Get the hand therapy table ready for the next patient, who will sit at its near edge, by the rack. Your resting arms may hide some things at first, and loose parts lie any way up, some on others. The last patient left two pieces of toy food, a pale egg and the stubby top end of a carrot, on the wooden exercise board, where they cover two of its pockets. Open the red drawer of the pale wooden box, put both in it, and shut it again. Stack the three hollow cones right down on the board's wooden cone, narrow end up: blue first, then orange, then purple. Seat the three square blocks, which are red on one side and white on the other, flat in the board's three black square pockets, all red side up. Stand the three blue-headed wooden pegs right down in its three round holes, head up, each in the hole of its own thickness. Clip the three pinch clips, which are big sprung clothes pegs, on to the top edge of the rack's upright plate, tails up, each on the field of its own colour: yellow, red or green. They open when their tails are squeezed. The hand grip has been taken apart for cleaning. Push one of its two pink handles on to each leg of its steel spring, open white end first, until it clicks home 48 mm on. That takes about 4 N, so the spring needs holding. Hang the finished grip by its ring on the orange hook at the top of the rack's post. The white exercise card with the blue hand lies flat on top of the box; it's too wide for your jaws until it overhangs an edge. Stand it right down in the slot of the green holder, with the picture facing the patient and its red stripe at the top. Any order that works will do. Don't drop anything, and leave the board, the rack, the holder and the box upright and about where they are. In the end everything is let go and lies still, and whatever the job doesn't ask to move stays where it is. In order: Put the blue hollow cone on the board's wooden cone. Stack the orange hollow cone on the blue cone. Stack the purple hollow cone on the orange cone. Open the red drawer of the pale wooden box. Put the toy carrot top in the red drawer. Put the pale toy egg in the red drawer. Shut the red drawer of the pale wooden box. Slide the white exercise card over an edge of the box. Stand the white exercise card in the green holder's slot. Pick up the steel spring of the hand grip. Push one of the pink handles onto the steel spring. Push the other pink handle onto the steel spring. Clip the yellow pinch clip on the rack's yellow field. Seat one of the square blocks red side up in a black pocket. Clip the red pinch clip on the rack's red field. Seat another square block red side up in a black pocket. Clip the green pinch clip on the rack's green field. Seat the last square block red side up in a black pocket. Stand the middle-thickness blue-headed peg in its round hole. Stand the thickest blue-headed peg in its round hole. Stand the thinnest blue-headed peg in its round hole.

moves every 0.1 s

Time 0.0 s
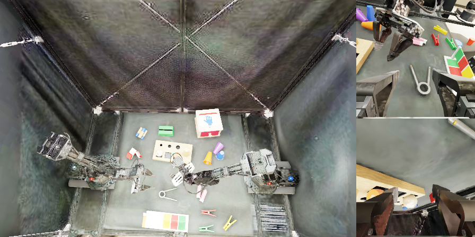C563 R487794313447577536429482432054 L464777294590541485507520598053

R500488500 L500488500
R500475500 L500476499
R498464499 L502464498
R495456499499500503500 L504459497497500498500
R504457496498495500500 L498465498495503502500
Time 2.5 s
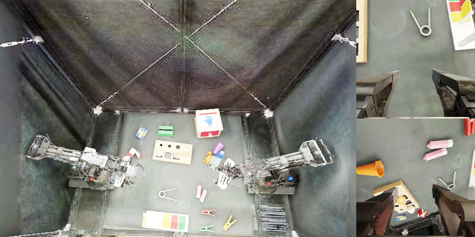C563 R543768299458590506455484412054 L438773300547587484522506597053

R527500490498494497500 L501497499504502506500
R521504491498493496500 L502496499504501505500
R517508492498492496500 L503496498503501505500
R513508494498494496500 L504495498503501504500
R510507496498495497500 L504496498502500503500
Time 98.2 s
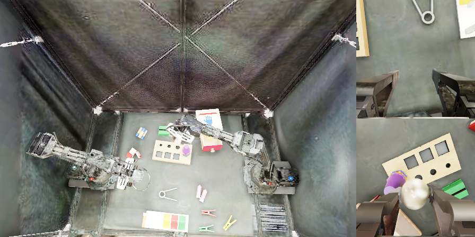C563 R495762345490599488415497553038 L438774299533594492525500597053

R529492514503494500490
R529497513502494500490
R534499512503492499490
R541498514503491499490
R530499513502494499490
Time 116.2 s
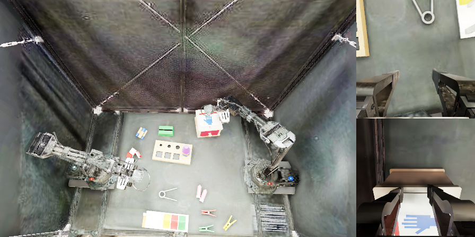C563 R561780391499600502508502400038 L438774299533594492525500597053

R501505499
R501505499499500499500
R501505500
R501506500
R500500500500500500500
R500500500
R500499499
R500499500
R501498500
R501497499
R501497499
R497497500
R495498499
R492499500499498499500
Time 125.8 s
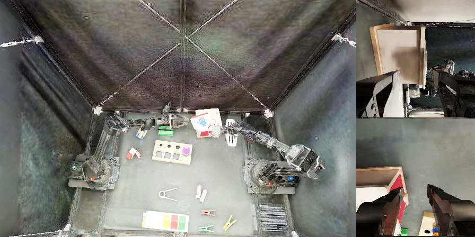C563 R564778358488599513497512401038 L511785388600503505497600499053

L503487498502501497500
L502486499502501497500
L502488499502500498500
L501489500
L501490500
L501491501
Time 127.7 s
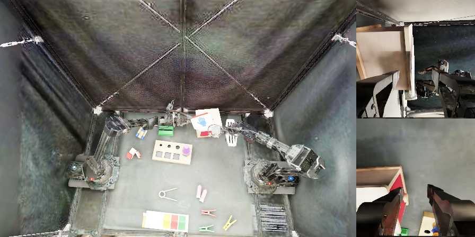C563 R564778358488599513497512401038 L517778388600500505500600503053

L508512499
L508512500
L508513500497501501500
L505512500
L502512500
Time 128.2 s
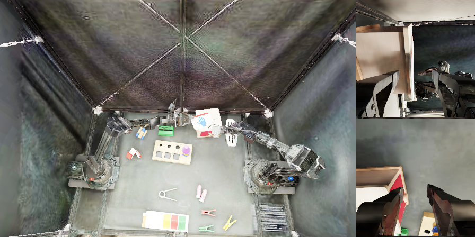C563 R564778358488599513497512401038 L520778388600499505501600503053

L500513499
L500513499497500502500
L500512499
L500509499
L500506500
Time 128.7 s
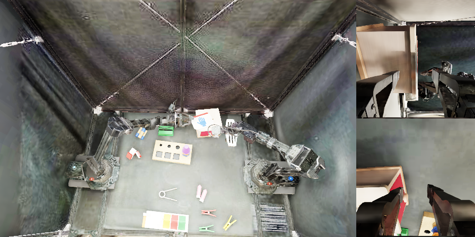C563 R564778358488599513497512401038 L520781388600501505499600501053

L500503500
hold
hold
L500500500500500500460
L500500499500500500460
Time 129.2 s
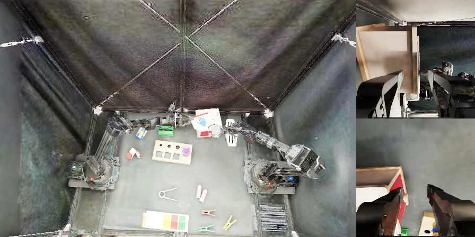C563 R564778358488599513497512401038 L520781388600501505499600500030

L500500499500500500461
L500500499500500500480
hold
L500503500
hold
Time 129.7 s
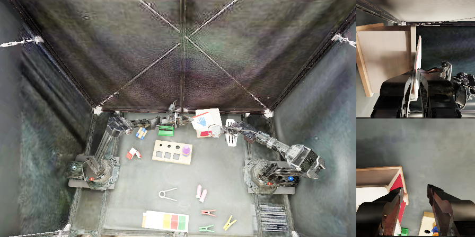C563 R564778358488599513497512401038 L520781388600500505500600500004

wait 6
L500495500
L500491500
L499486500
L499482499
L495472499506501499497
L491462499513502499497
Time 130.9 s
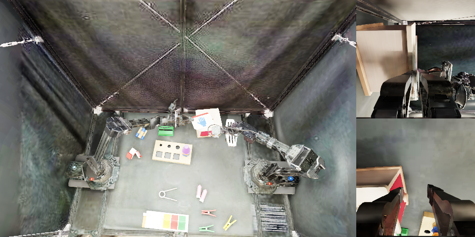C563 R564778358488599513497512401038 L520778387600503504497600503003

L486462499518503500497
L481465502522504500497
L476472503522503501497
L473476503522503501497
L470478501522504501497
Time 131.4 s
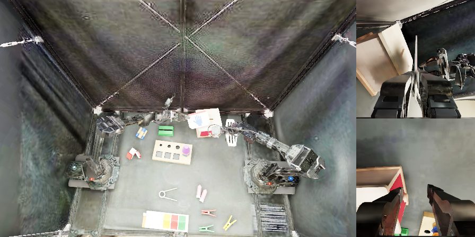C563 R564778358488599513497512401038 L512769387600507498494594534003

L467479500522504500497
L465482500523504500497
L463485500522504501497
L462487499522504501497
L462489498522504501497
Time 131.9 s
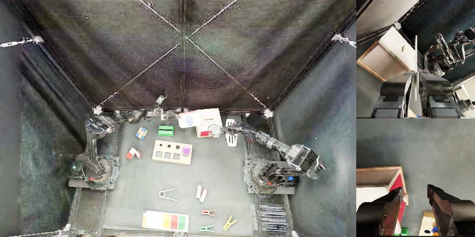C563 R564778358488599513497512401038 L498766386599512493495576564003

L461492498521503501497
L461494498521503501497
L462496498521504501497
L462498498521504501497
L464501498521504501497
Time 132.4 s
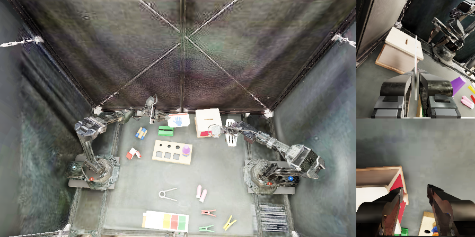C563 R564778358488599513497512401038 L482767386598518491498550586003

L465502498521503501497
L468505497520503501497
L470507497520503502497
L473511497520504502497
L475512497520504502497
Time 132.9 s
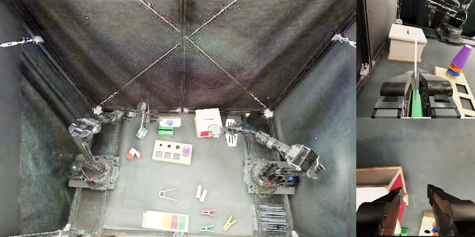C563 R564778358488599513497512401038 L470772385596525491504518598003

L479516496516503501497
L484517496512502500497
L488516496508501500497
L491514497504500500497
L493514498
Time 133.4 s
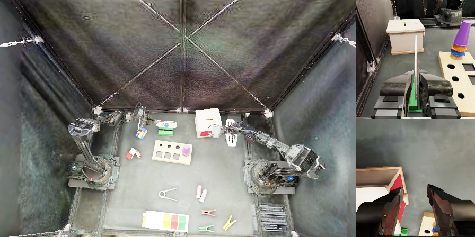C563 R564778358488599513497512401038 L465777383596528492509499600003

L495513498
L495512498497498499497
L495511498497498499497
L495510499497499499497
L495510499497499499497
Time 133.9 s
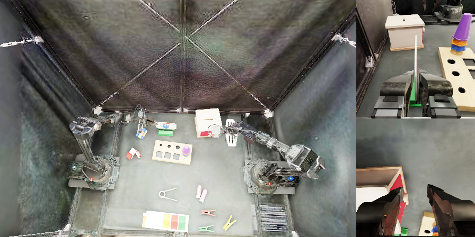C563 R564778358488599513497512401038 L464781383596528492509499600003

L496510498497499499497
L496508498497498499497
L497504498497498499497
L497502500497498499497
L497503499497499499497
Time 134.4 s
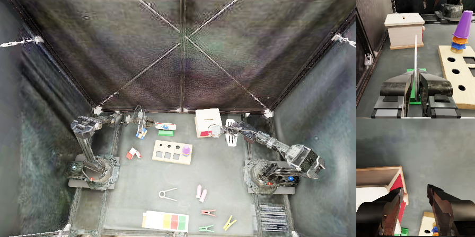C563 R564778358488599513497512401038 L464783383596528492508499600003

L497502499
L497502500
L498501499
L499501499
hold
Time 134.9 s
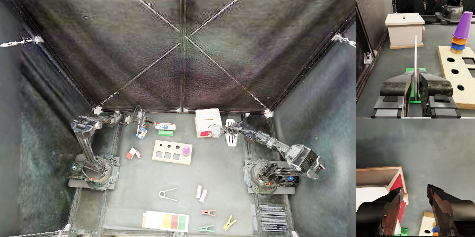C563 R564778358488599513497512401038 L463783382596527492508501600003

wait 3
L499503501500498499497
L499506501501497499497
L499506501
L499503501
hold
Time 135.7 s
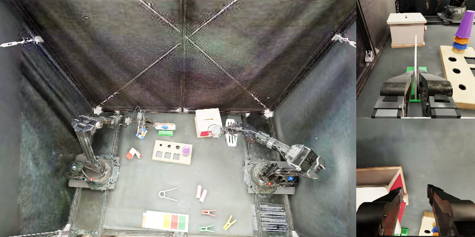C563 R564778358488599513497512401038 L463785383596526495505501600003

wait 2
L500504500
L500507499
L500506499
L500506500
L500508500
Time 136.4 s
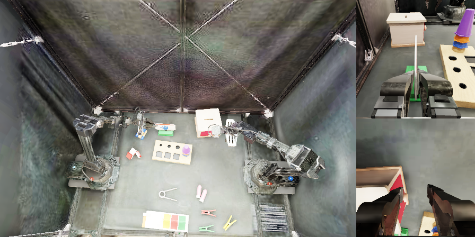C563 R564778358488599513497512401038 L463787382596526495505501600003

L500500500
L500500500
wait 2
L500502500
L500505501
L500506501
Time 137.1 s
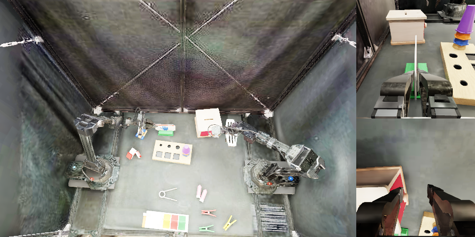C563 R564778358488599513497512401038 L463789382596527495505501600003

L500507501
L500507501501500499497
L500506501
L500504500
L500503500
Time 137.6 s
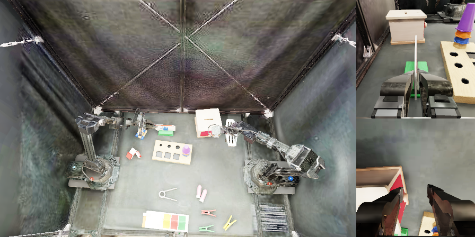C563 R564778358488599513497512401038 L463790382597525495505500600003

L500503500
L500504501
L500504501
L500500500
L500500500500500500497
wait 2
R497494497498493502494 L500501500500500500516
R495490493495486505494 L500501499500500500516
R490489486493482507500 L494499500500500500512
R486490481493482508500 L488497500
